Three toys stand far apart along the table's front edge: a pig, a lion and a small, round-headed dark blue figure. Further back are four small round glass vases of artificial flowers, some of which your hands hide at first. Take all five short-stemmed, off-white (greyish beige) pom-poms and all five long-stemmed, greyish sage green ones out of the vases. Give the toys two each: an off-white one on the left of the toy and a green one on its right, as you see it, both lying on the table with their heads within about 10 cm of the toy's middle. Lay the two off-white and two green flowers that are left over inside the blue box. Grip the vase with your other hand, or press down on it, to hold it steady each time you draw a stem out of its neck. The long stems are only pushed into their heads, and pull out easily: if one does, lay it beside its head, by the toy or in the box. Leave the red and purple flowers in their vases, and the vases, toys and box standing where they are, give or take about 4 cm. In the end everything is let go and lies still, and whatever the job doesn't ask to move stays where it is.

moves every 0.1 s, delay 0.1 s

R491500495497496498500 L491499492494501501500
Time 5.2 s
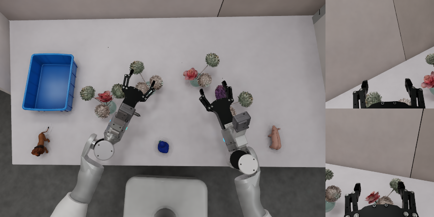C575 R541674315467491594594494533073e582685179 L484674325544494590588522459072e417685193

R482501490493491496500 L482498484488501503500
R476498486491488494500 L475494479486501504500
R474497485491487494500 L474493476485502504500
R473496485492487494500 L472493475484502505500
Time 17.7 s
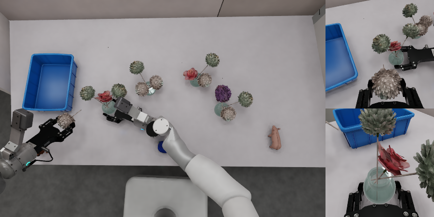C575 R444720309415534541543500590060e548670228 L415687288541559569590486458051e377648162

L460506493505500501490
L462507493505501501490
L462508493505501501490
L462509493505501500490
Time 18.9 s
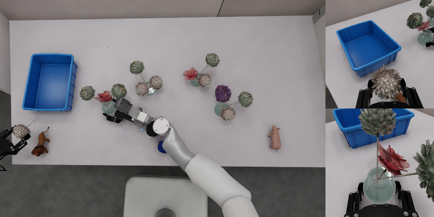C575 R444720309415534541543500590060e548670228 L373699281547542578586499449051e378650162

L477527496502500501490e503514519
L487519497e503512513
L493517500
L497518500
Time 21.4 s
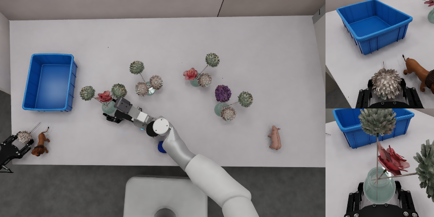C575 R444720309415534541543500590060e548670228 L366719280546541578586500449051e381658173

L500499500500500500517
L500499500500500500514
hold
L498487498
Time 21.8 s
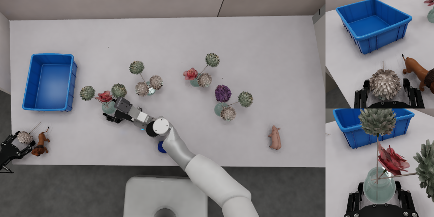C575 R444720309415534541543500590060e548670228 L367719279547541578586500449066e380657172

L496475496501499500500
L498463495501494499500
L503457495501490498500
L519458499501487497500e501476452
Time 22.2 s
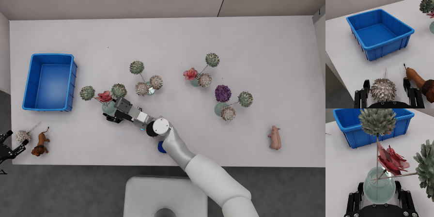C575 R444720309415534541543500590060e548670228 L365705279540539583590499457066e379651162

L531460506502484496500e511489453
L537470507502486496500
L535476509503488497500
L534483511503488497500
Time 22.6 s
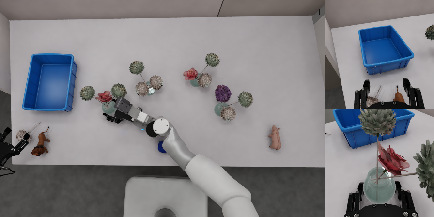C575 R444720309415534541543500590060e548670228 L378692283519535592598495482066e383650147

L535485513503487496500
L537488513503487496500
L538488514503488496500
L538491514503488495500
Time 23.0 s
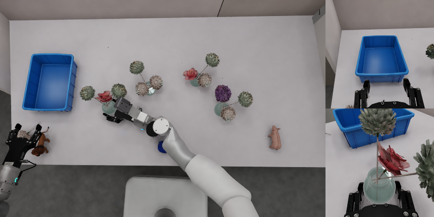C575 R444720309415534541543500590060e548670228 L390688288500531595600491503066e388657145

L538492514503487496500e514529511
L539494515503487496500e516533516
L540492516504488495500
L539494516503488495500
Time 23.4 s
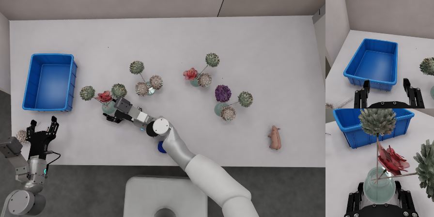C575 R444720309415534541543500590060e548670228 L403686292482529594596486523066e395669152

L539496517503488496500
L539497518503489496500
L539499518503489495500
L537501519503489496500
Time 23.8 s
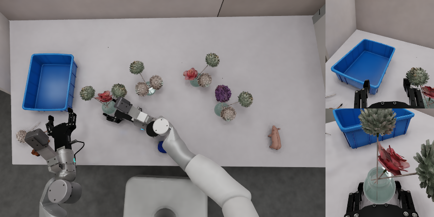C575 R444720309415534541543500590060e548670228 L417686298465527590590481540066e407681165

L536503521502490496500
L532507523502491496500
L529509524502491497500
L518507515501495498500
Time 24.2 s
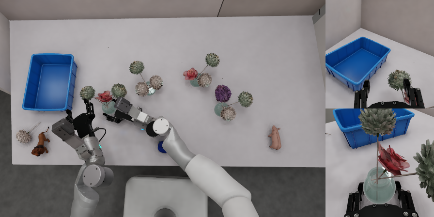C575 R444720309415534541543500590060e548670228 L427688305455526585583477551066e420689175

L511508515501498499500e521505512
L504511516e520504511
L504513516500498499500
L500507511
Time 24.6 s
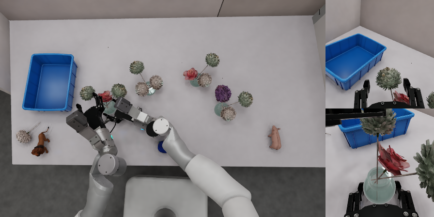C575 R444720309415534541543500590060e548670228 L431692311453526584581475553066e428691181

L499506510
L498506509
L498505507
L498504506
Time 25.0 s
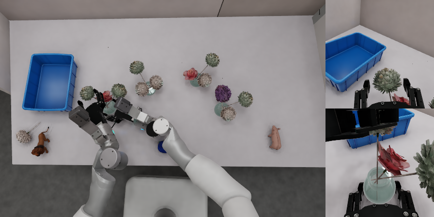C575 R444720309415534541543500590060e548670228 L431695315453525584581475553066e430691184

L498504506
L497504506
L497504506
L498503505
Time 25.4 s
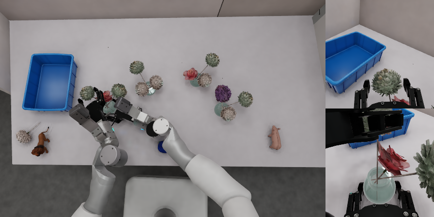C575 R444720309415534541543500590060e548670228 L430696317453525584581475553066e430691185

L499501502
hold
hold
hold
L500500501500500499460
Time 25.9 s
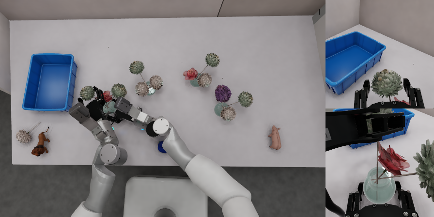C575 R444720309415534541543500590060e548670228 L430697317453526584581475553060e430691186

L500500501500500499460
L500499500500500500464
L500500500500500500482
L500500500500500500483
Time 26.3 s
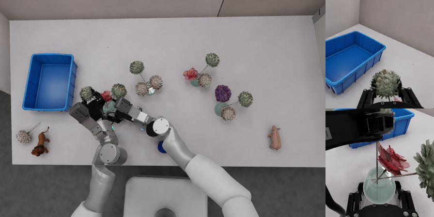C575 R444720309415534541543500590060e548670228 L430697317453526584581475553036e430691187

L500500500500500500483
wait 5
L492492503
L485483507
L475471510
L470465510
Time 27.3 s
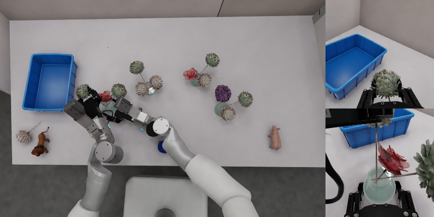C575 R444720309415534541543500590060e548670228 L423690320453527584581475553036e427690188

L467467501
L469473491
L482487492
L494496497
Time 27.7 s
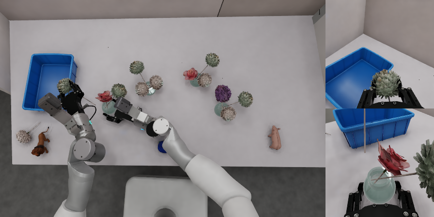C575 R444720309415534541543500590060e548670228 L414681319453526584581475553036e422689188

hold
hold
L498507490497502498490
L495513480494504496490
L490517473492506494490
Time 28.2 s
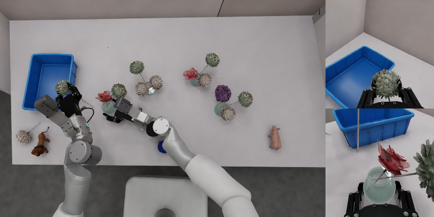C575 R444720309415534541543500590060e548670228 L413684315456531584582475552036e420688184

L490519471491507493490
L489520470490507492490
L490521470489508492490
L488520470489508492490
